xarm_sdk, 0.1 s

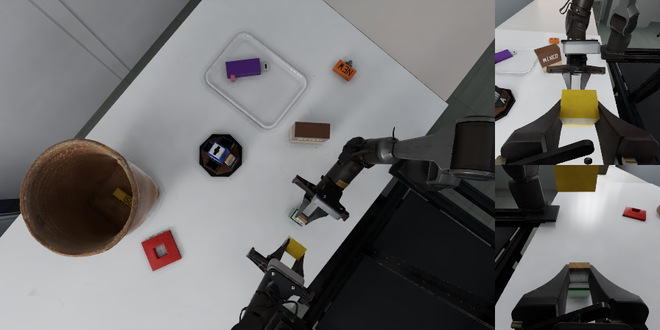R 174 5 84, -4 87 -49, 100 4 -1, 26. L 166 84 194, 5 -84 -54, -100 -5 -1, 40. Camera 335 44 938, 5 -6 -100, -77 -64 0
right.set_servo_cartesian([173.8, 4.9, 83.9, -179.0, -60.5, 91.6])
right.set_gripper_position(219)
left.set_servo_cartesian([165.7, 83.5, 194.5, -178.9, -57.5, -87.8])
left.set_gripper_position(340)

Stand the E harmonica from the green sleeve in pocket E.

right.set_servo_cartesian([172.8, 5.5, 112.0, -179.1, -60.7, 91.6])
right.set_gripper_position(0)
left.set_servo_cartesian([165.7, 83.4, 194.3, -179.0, -57.5, -87.7])
left.set_gripper_position(0)
